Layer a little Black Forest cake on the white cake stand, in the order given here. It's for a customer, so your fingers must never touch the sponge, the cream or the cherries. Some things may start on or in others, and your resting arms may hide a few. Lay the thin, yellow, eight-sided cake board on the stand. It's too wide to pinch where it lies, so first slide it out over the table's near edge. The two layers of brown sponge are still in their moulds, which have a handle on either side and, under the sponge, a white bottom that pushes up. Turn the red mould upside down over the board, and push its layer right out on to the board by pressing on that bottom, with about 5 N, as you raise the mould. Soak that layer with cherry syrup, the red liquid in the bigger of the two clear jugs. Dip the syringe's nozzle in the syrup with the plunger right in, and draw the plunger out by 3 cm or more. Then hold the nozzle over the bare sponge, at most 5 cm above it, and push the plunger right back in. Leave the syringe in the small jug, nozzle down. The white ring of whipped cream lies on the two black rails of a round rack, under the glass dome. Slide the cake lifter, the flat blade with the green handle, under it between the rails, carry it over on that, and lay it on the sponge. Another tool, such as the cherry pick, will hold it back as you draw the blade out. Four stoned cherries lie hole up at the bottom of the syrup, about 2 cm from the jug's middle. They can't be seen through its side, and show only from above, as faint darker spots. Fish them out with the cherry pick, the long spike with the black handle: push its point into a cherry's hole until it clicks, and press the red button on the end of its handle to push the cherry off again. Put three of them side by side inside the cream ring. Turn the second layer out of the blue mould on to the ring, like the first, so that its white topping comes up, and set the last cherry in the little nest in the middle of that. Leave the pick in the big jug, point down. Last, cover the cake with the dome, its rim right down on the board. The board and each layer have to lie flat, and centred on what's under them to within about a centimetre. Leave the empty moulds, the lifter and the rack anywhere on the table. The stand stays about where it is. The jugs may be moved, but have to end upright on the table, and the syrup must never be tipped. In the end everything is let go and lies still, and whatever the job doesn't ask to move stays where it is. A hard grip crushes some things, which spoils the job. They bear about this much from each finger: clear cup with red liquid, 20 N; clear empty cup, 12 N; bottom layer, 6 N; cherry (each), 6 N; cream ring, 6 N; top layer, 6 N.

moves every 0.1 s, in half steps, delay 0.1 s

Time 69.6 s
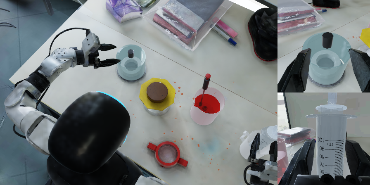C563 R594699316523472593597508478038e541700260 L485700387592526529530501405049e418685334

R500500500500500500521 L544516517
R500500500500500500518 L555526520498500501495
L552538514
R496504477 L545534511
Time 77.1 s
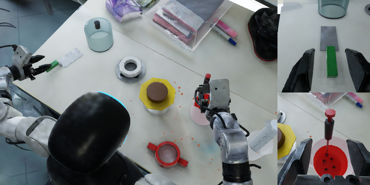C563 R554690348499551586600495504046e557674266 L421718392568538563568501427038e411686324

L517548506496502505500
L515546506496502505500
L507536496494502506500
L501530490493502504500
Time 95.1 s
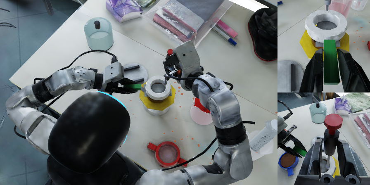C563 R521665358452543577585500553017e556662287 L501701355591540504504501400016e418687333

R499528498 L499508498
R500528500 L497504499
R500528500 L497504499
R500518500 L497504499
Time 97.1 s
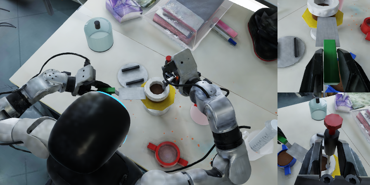C563 R521672358452543577585500553017e556667286 L480703353591542503504499400016e405680318

L456520527502488499490
R497482499 L440542543502480499490
R493464499 L424556552501476502490
R525458491499512503490 L414564560501474502490
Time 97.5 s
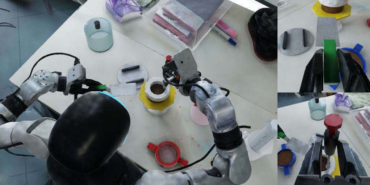C563 R521670358453543577585499553017e556666285 L472707358591540511512501401016e405682314

R561466482499524503490 L412568556499474503490
R597484473499536503490 L425562547498476501490
R605496470499540503490 L438554537498480501490
R611502469501544502490 L462544522498488501490
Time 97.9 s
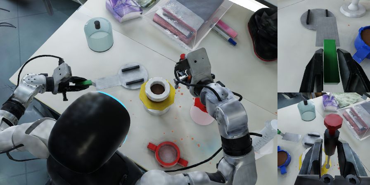C563 R535666354469544584594500535017e558663279 L457719369588540526528501404016e407688312

R611498469503544501490 L476540511498494501490
R605504470505540502490 L489538501
R595510474505536502490 L495536498
R568530482504526500490 L498524497
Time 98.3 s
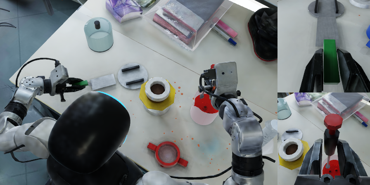C563 R553670348490545589599501511017e559664268 L454725371587540528530502405016e409691313

R543544491505516497490 L498512497
R523558496505506497490 L498504497
R511560499505502497490
R505546502507500496490
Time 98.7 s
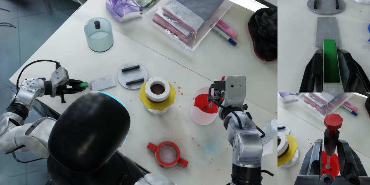C563 R559680346496545589600502503017e558669263 L454726370587541528530502405016e410692313

R504534502507498496490
R502514503505498497490
R502502503
hold
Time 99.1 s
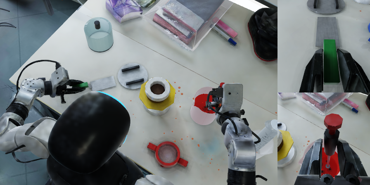C563 R560686346496543590600501503017e557673261 L454726370587541528530502405016e410692313

hold
hold
hold
hold
R508506502 L500500500500500500525
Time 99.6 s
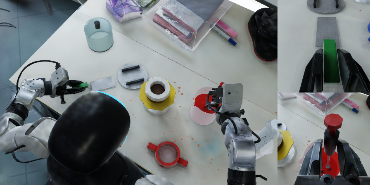C563 R560686346496543590600501504017e557673261 L454726370587541528530501405016e410692313

R514514504 L500500500500500500525
R512522505 L500500500500500500519
R505528502
R502530499 L494476497
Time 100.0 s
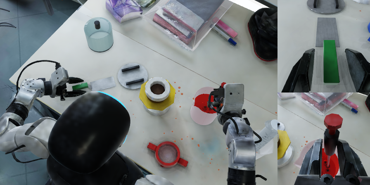C563 R561688347496542591600500504017e557674261 L454726370587541528530501405039e409691313

R502530499 L486452496
R502528499 L503418480512514493500
R501528497 L524394470526528485500
R499526498 L551392453538546478493
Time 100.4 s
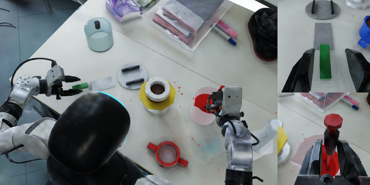C563 R562694347496542591600501504017e556677261 L454716366590538523524503403039e407688311

R499526498 L567396444548554475493
R500518500 L577402449547556478490
R499512498 L581402456544552480494
R499506498 L584402478533544488492
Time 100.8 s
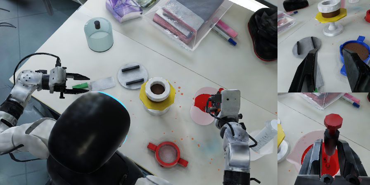C563 R562696347496542591600500504017e555678261 L465701358597523503497525403029e407686313

R497504499 L585406491523538496494
R497484499 L584410510514530504492
R496464498 L581416521507524508494
R495432498 L579418526497514511491
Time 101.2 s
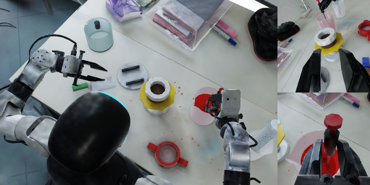C563 R562695347497543590600500504017e556676261 L482681358596522482473542413018e411680328

R493410499 L578420527490504515494
R488392500 L578424520475486521493
R487384498 L579426513460472527495
R471390502498496504490 L574438504450462533495
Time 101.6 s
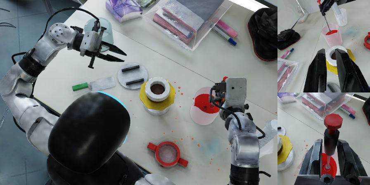C563 R561678348497541591600498505017e558669264 L495665361594528480471536411009e420670341

R456410504494490506490 L566450499445456536500
R419460516491476505490 L546470499453460531495
R393500526490466506490 L529490502460468527500
R375522531490460503490 L511502507478482517500
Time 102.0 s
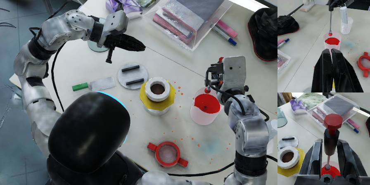C563 R548662352485541590599499517017e558661274 L507655359591541492489505401000e432658349

R373516531496458500490 L504500507491490508500
R373514531496458500490 L500498509
R374512532497458499490 L502490503
R397510529497466499490 L502490503
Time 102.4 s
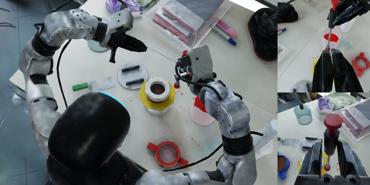C563 R528663357464541584592500539017e557662284 L508656360589545493492500400000e435656350

R420516525496474498490 L502488503
R459522516499486498490 L502488503
R480530509499494498490 L502490503
R496534505 L501496502
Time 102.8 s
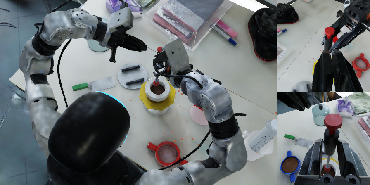C563 R515666360452543577585500553017e554663292 L508655360590544493492500400000e435656350

R494534501 Le491494496
R496522500 Le491494496
R496508500
R496500500
